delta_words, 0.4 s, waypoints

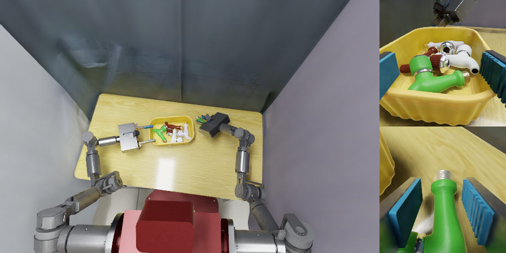R 73 1094 503, -55 65 52, 72 5 69, 36. L -192 1051 402, 96 13 24, 25 0 -97, 74. Camera 1124, 1 92 39, 100 -1 0

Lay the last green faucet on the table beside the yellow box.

R left 26 up 73 near 14 tipnear 6 cw 3 tipright 4 open 1 L left 1 down 5 near 1 tipleft 2
